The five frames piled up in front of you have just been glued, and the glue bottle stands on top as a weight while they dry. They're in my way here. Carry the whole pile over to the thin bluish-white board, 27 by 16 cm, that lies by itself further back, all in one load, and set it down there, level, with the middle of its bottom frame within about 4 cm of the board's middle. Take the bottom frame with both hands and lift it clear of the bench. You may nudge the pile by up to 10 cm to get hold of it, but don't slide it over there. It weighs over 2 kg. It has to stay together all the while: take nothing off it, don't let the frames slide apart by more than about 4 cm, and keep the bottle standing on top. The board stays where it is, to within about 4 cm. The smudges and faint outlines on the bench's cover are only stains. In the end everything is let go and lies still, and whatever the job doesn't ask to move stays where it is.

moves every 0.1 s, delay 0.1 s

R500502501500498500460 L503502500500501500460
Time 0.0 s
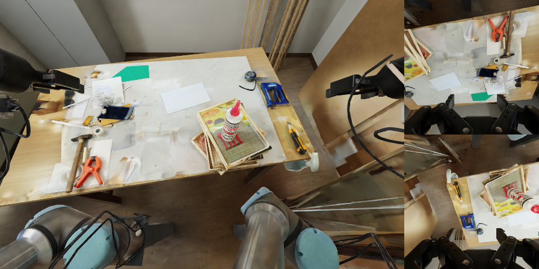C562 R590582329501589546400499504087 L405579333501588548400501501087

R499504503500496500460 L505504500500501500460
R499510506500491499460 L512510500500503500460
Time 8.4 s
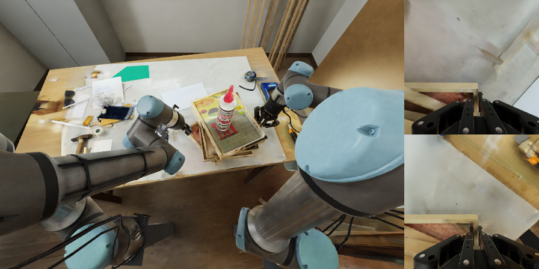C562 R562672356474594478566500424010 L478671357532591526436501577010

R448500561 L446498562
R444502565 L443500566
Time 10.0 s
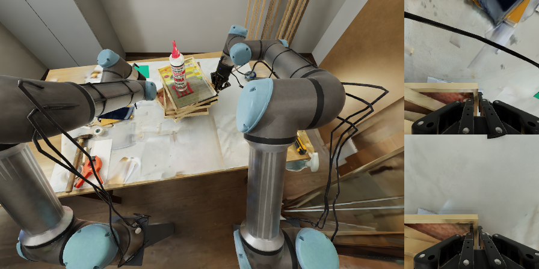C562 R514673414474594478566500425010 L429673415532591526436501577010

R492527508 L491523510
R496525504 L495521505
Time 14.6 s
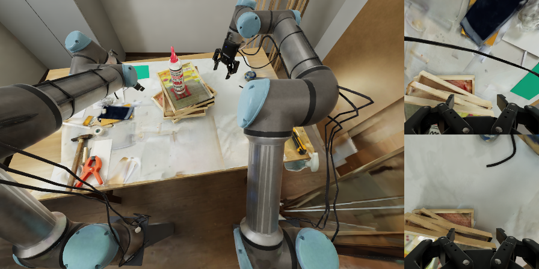C562 R520653425474594478565500424086 L416652409532591527435500576088

hold
hold
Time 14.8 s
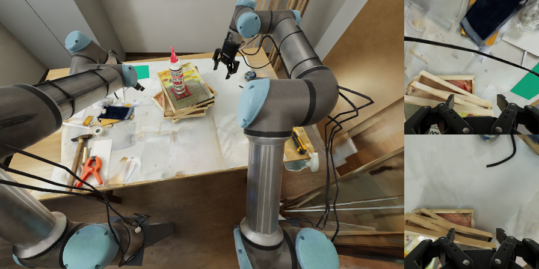C562 R520653425474594478565500424086 L416652409532591527435500576088

hold
hold
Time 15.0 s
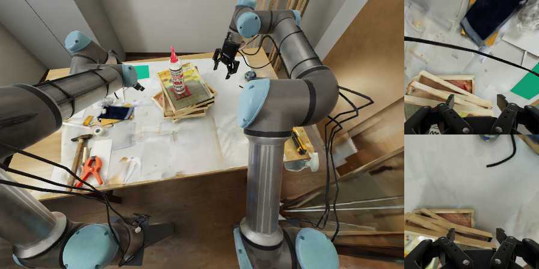C562 R520653425474594478565500424086 L416652409532591527435500576088

hold
hold
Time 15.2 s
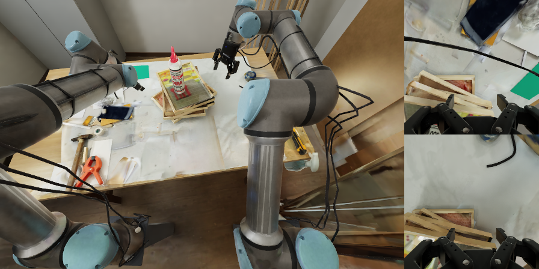C562 R520653425474594478565500424086 L416652409532591527435500576088

hold
hold
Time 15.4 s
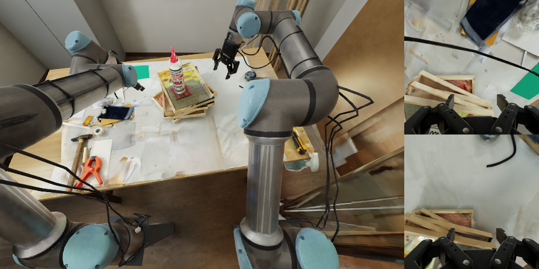C562 R520653425474594478565500424086 L416652409532591527435500576088

hold
hold
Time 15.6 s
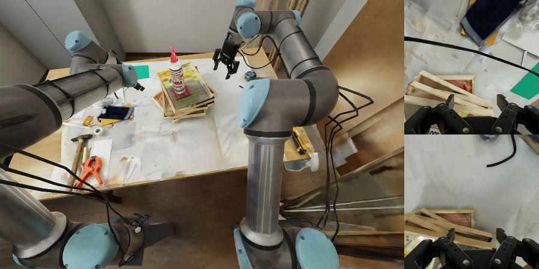C562 R520653425474594478565500424086 L416652409532591527435500576088

done
